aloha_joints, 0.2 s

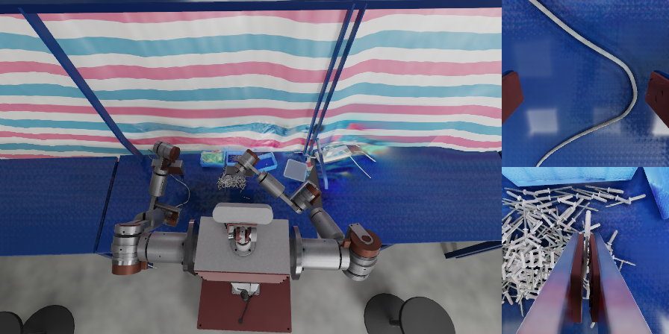R joints 152 -109 -139 -58 19 96 54, 516 54 80, 39 4 -92, -2 -100 -5, 3. L joints -115 -88 105 -109 -12 133 -20, 460 422 107, -2 0 -100, -1 -100 0, 84. Camera -176 -26 1421, 48 1 -88, 4 -100 1
[-2.001, -1.527, 1.833, -1.898, -0.201, 2.316, -0.345, 1.00, 2.650, -1.900, -2.418, -1.019, 0.340, 1.671, 0.941, 0.03]

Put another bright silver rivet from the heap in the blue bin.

[-2.001, -1.527, 1.833, -1.898, -0.201, 2.316, -0.345, 1.00, 2.660, -1.858, -2.404, -1.021, 0.363, 1.669, 0.898, 0.00]
